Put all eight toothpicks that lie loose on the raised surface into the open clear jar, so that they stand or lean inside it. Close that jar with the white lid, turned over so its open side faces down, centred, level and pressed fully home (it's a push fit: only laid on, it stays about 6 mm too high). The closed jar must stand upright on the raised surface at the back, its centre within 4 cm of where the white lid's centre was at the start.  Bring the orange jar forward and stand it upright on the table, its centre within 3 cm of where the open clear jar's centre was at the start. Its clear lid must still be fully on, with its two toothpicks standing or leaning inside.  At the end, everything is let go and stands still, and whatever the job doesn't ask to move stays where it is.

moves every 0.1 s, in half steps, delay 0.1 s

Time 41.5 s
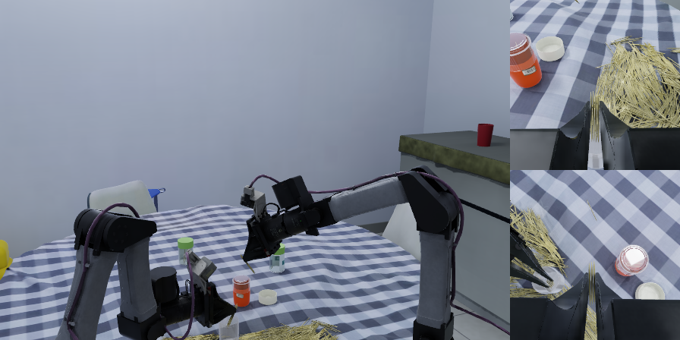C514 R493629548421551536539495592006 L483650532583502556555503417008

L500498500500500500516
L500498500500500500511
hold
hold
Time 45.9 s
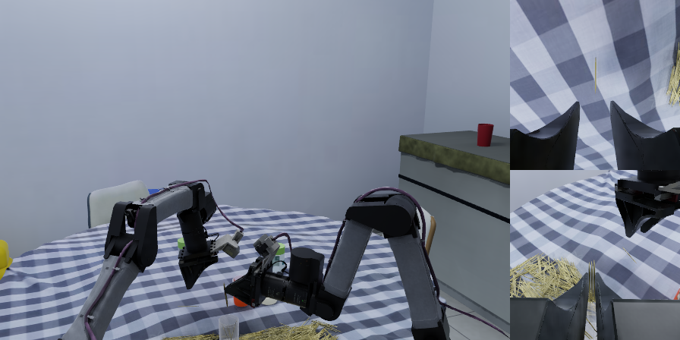C514 R481642532409497540541499591006 L457653564520598503499503400030

L492510501
L496510497
L501510496
L503506496
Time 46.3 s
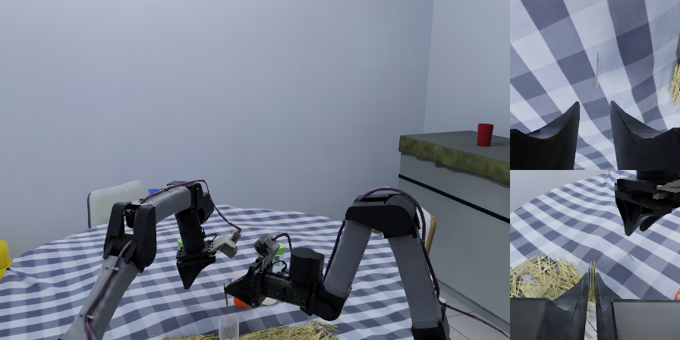C514 R481642532409497540541499591006 L456653565520598503499503400030

L503504496
L503502496
hold
L502498498
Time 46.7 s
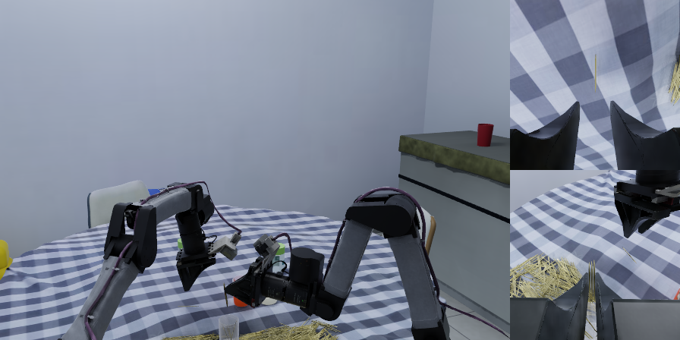C514 R481642532409497540541499591006 L455655564519598501499502400030

L503498496
hold
hold
R498520500499500496500 L509522497
R496534497497500491500 L513540496
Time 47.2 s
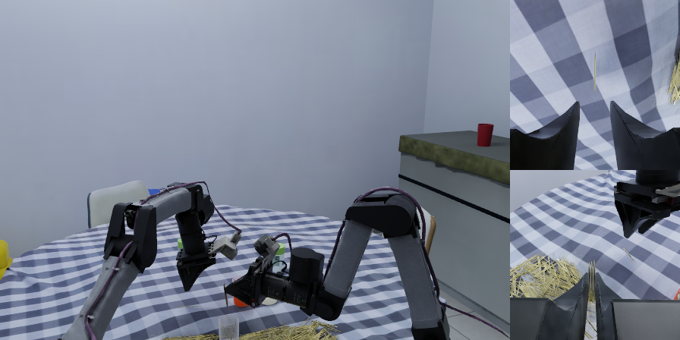C514 R481642532409497540541499591006 L456655564520598501499501400030

R496540497496500489500 L513540494
R496536499495500491500 L513524496
R496532497497500491500 L516514499
R496532497497500491500 L516510499
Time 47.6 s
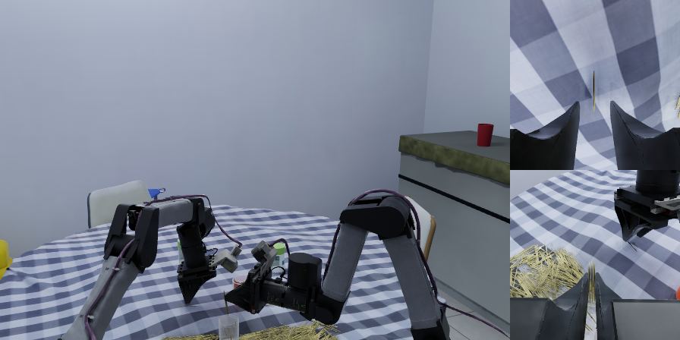C514 R481648532409501541541499591006 L456664564519598499499499400030

R496522497497500493500 L515504497
R496518497 L513500498
R496518497499500496500 L513498498
R496520497499500494500 L512496500
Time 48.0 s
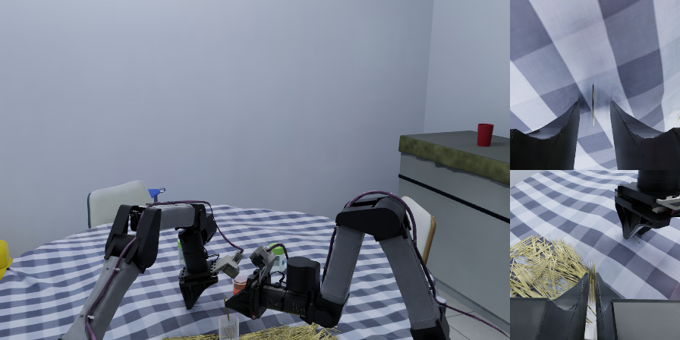C514 R482652532409505541541499591006 L457668564519598499499499400030

R496518497 L512500500
R496516497499500496500 L513506498
R496514497 L511506498
R494504497 L511506496
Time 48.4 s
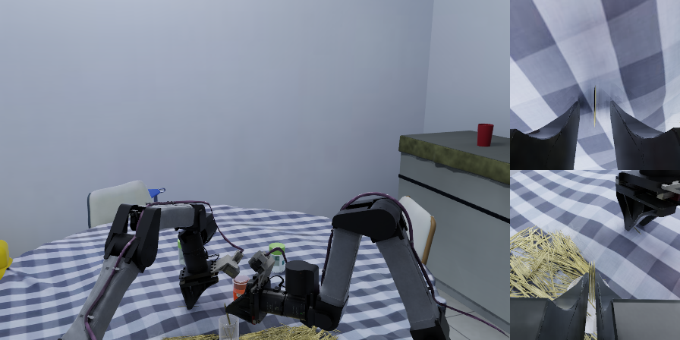C514 R482655532409508541541499591006 L457668564520598500500500400030

R494500497 L511506496
R494498497 L511506496
R494498497 L511506496
R494498497 L511506496
R494498497 L511506496
R494498497 L511506496
R494498497 L511506496
R496498499 L511506496
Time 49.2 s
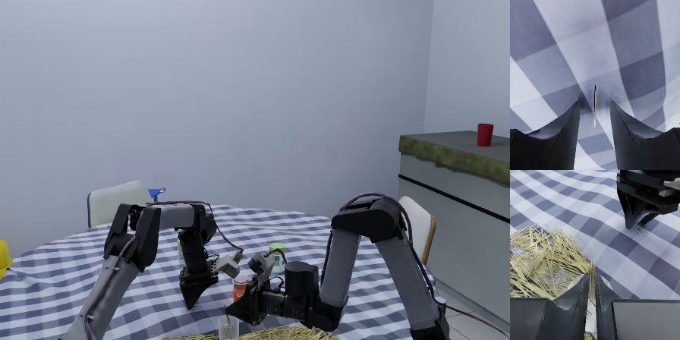C514 R482656531409508541541499591006 L457668564520598501500501400030

R496496501 L511506496
R498496502 L511506496
L511506496
L511506496
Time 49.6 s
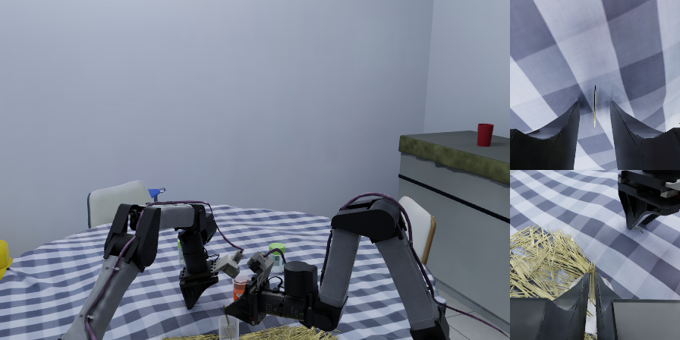C514 R481656531409508541541499591006 L457668564520598501500501400030

L511506496
L517506497
L523504496
L525504496
L525506498
L518508501
L511512504500500500495
L511514504500500500495
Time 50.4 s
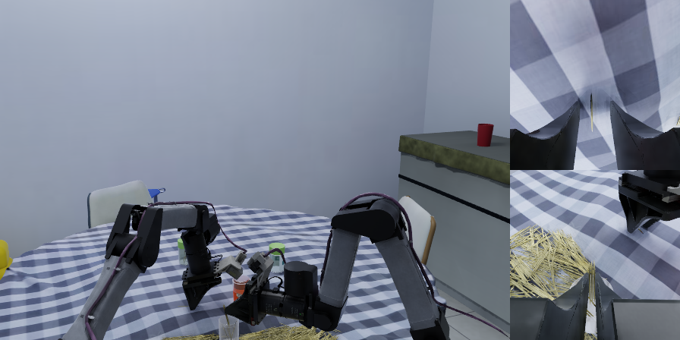C514 R481656531409508541541499591006 L459668563520598500499501400029

L511514504500500500492
L512514502500500500492
L512514502500500500492
L512514502500500500492
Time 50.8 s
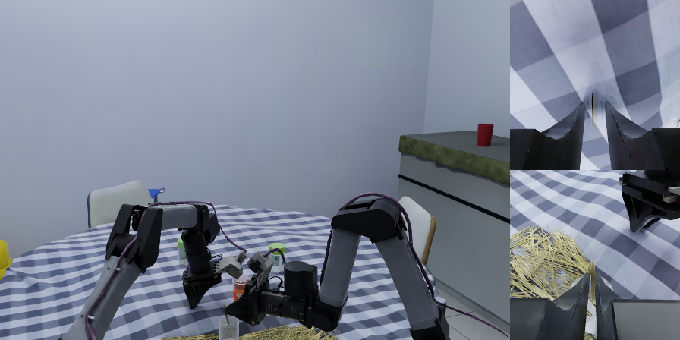C514 R481656531409508541541499591006 L459668564520598501499501400019

L510514500500500500492
L510514500500500500494
L508514499500500500495
L506514499498500502495
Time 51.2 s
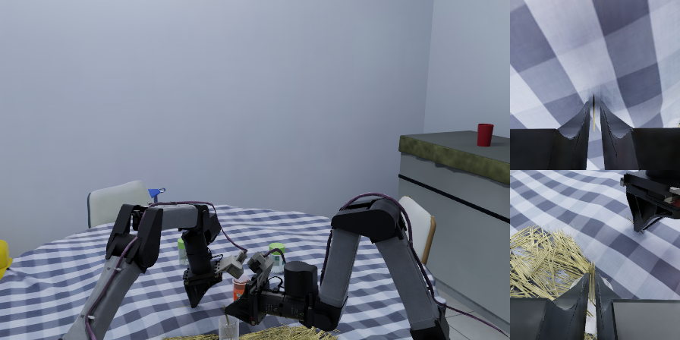C514 R481656531409508541541499591006 L460668564520598501499501400008

L506514499498500502495
L506514499
L506514499
L504514499
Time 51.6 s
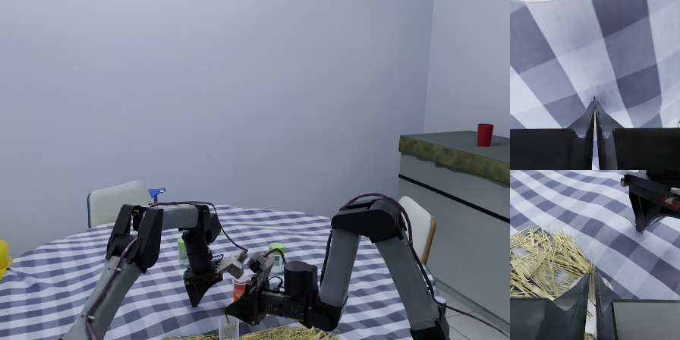C514 R481656531409508541541499591006 L460668564520598501499501400001

L504514499
L504514499
L504514499
L504512499
L504512499
L500500500500500500500
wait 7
R500500500500500500519
R500500500500500500519
R500500500500500500513
hold
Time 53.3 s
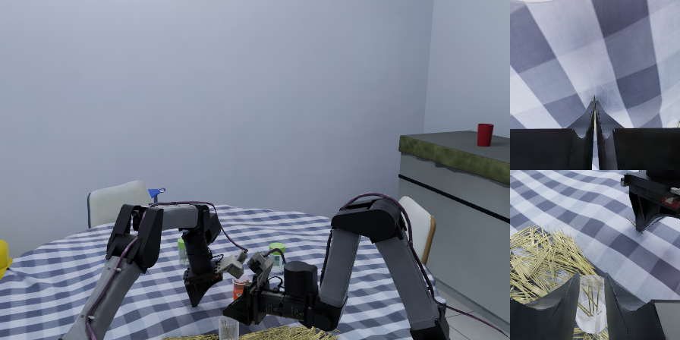C514 R481656531409508541541499591024 L460668564520598501499501400001

hold
hold
R498466500503500507506 L501474504507500497500
R498434502506500513506 L505446509511500494500
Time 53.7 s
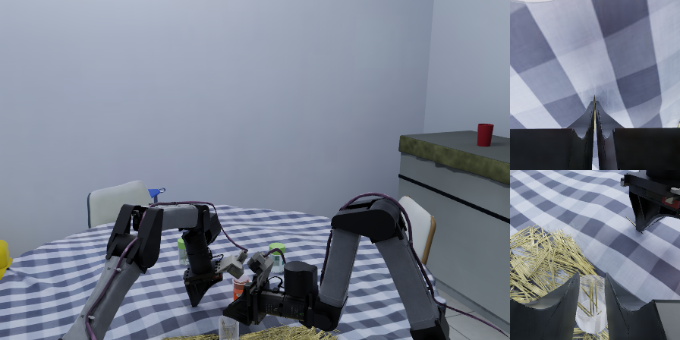C514 R481656531409508541541499591025 L460668564520598501499501400001

R521430520505498507540 L509426506517498487500
R544436538500496498540 L514406502522494479500
R548460539499494492539 L513400496522492479500
R554478542497490481518 L515396484521488471500
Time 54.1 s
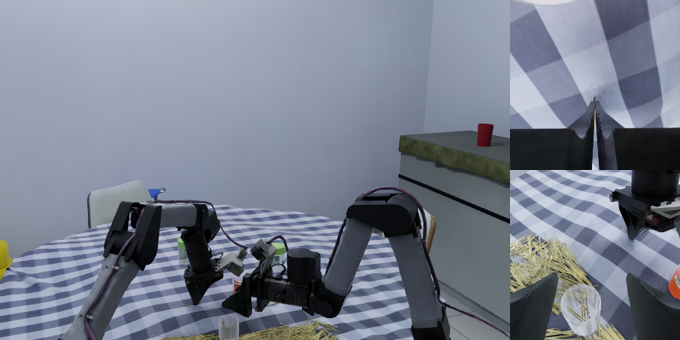C514 R484648536410509542542499591072 L461665564524597506500506400001

R554498538493482470509 L518404477522484465500
R540488529498484479500 L511422471513486470500
R525468533501480484500 L512420468512484468500
R522476534498478475500 L516420468515480462500
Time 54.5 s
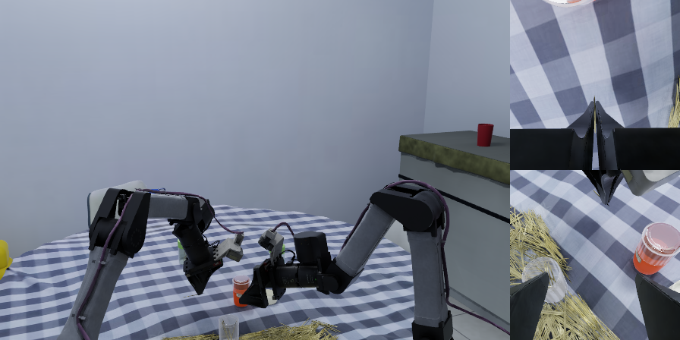C514 R495650543412528539540498592085 L464657562537591517507515401001

R527484543495478469500 L519414461516478456500
R524478549499478469500 L520408455516476454500
R518478546499476469500 L520408455515476452500
R516484548499476469500 L519414452512476453500
